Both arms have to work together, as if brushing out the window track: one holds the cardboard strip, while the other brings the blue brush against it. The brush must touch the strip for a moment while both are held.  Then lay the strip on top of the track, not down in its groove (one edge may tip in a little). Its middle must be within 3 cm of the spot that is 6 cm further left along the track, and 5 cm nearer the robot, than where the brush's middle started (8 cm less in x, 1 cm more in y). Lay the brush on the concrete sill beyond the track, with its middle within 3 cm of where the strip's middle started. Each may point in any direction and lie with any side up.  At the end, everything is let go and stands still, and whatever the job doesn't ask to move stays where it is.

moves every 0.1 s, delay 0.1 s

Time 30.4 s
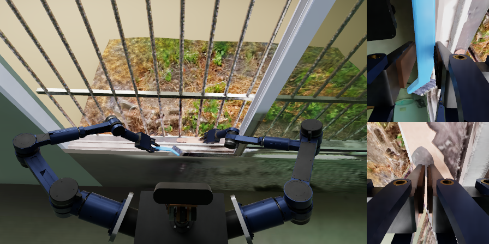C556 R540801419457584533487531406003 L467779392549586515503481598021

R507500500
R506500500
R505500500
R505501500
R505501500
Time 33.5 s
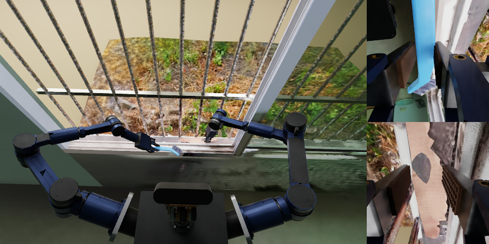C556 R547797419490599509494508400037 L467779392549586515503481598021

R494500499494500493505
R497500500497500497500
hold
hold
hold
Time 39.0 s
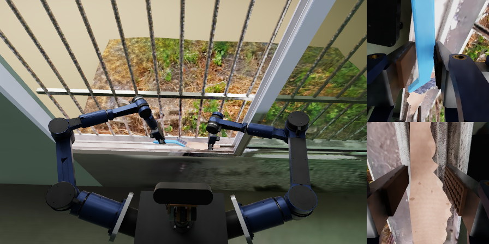C556 R551794402500600501492501400040 L477774401520598507480498598020

L502506501
hold
hold
hold
L502502500
L504505500
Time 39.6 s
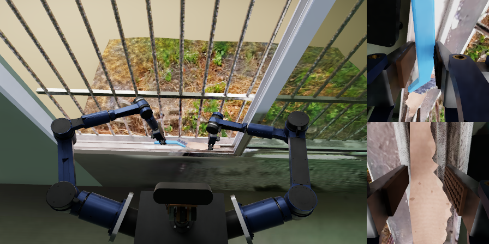C556 R551794402500600501492501400040 L478776401520598506480498598020

L506506500
L507507500
L509506500
L510505499
L510504499
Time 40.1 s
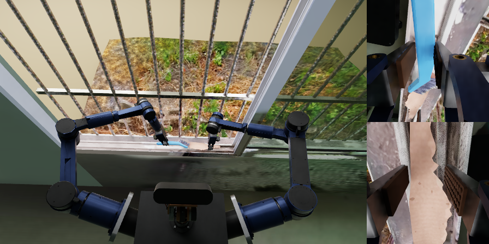C556 R551794402500600501492501400040 L481779401520598506480498598020

L510503500
L510502500
L510502499
L511502499
L511502500
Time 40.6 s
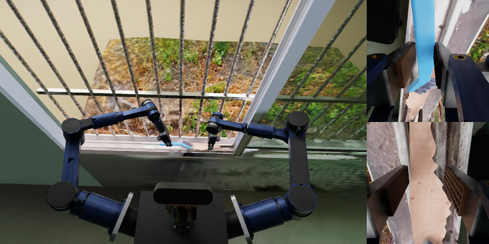C556 R551794402500600501492501400039 L487781400520598506480498598020

L510502499
L510502499
L509501500
L508501500
L505501500
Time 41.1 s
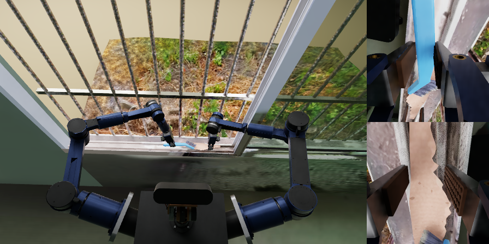C556 R551794402500600501492501400039 L491782400520598506480498598020

hold
hold
hold
L501496500
L502491501
L499492506502500498500
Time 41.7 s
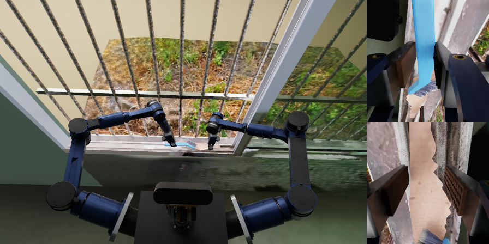C556 R551794402500600501492501400039 L493781400520598506480498598020

L495494512503501497500
L485501516505504495500
L478508519508505492500
L473510520508504492500
L472511519507504493500
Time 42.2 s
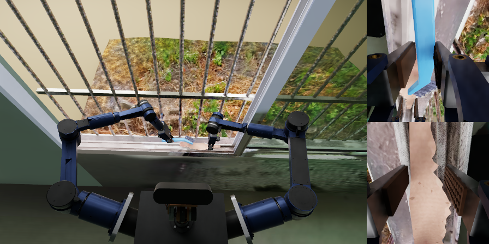C556 R551794402500600501492501400039 L487781408531594514486490598020

L472511519505503494500
L473511520504503495500
L475510519503502497500
L476510517502500498500
L486514512
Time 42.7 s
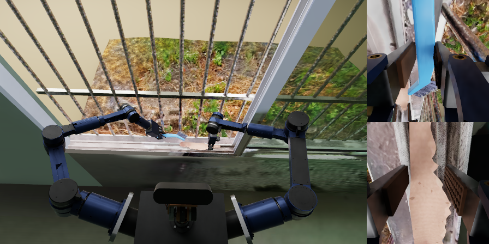C556 R551794402500600501492501400039 L475786418541589520492482598020

L495518506
L500515502
L500512500
L500506500
hold
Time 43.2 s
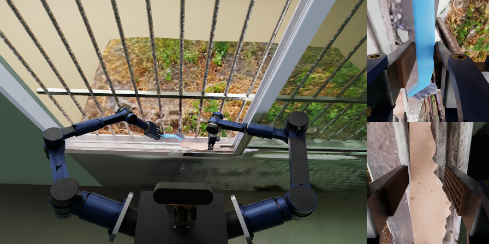C556 R551794402500600501492501400039 L472794422542588520491482598020

hold
hold
L500503499
L500507498
L500508498
L501508499
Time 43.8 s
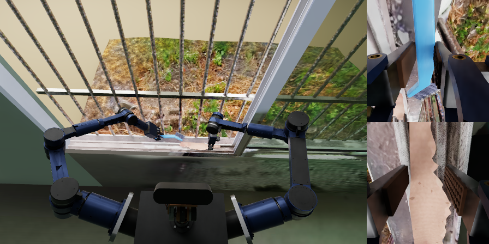C556 R551794402500600501492501400039 L472795422542588521491481598020

L501508499
L500508500
L499506500
L500504500
L500503500
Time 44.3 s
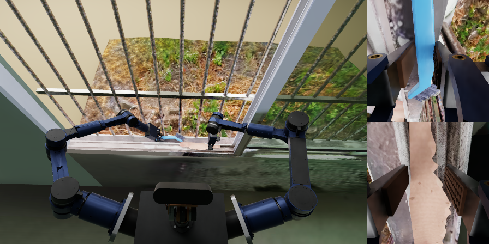C556 R551794402500600501492501400039 L472799421542588521491482598020

L500502500
L500501500500500500514
L500500500500500500509
L500500500500500500506
hold
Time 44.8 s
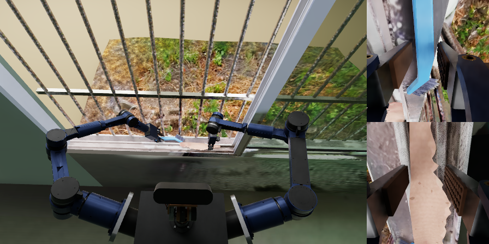C556 R551794402500600501492501400039 L472800421542588521491482598028

hold
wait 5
R503498500 L499495500
R507497500500501500500 L498490499
R515496501500502500500 L498481496
R522495502500503500500 L497474493
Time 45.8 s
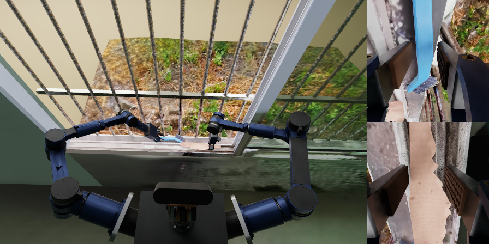C556 R553793402500600501492501400039 L471797421542588521491482598028

R523496502 L493470485
R521498502500502500500 L491468477
R519501502 L487467471500501500508
R518502502500502500500 L483467467501501500508
R517503501 L480469466501502501512
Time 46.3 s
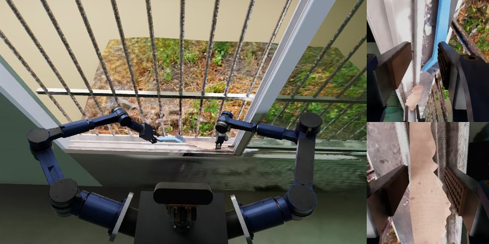C556 R564792402500600501487501401039 L466780409542588520491482598032

R516504501500502500500 L479470465501503501508
R513504501 L477472465502504501511
R510503500 L475474465502505502508
R505501500 L478479469501504502510
L480484474501504502507
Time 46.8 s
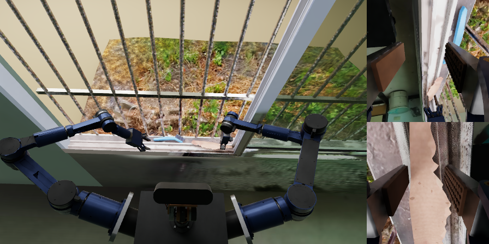C556 R571794402500600501485501401039 L455767391541589519498480598045

L486490483501503501506
L491494491
L496497495
hold
hold
